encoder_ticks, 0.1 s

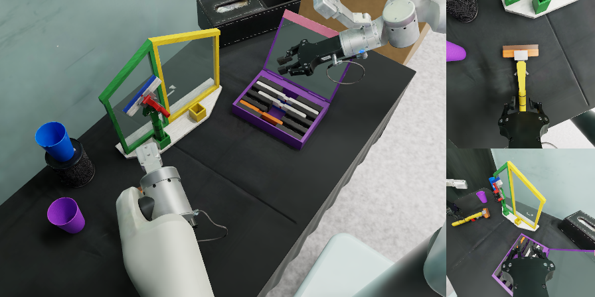R joints 47 70 -65 -114 72 19 -7, 497 -158 182, 70 51 -50, 59 -81 0, 22. L joints -75 53 90 -87 -98 66 17, 454 280 68, 14 -7 -99, -44 -90 0, 39. Camera 213 419 840, 33 -40 -86, -78 -63 0
2584,2848,1305,755,2864,2268,1974,22,1198,2652,3066,1061,928,2800,2241,39

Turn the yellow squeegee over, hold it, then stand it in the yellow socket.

2584,2848,1305,755,2864,2268,1974,22,1183,2635,3112,1084,930,2778,2220,40
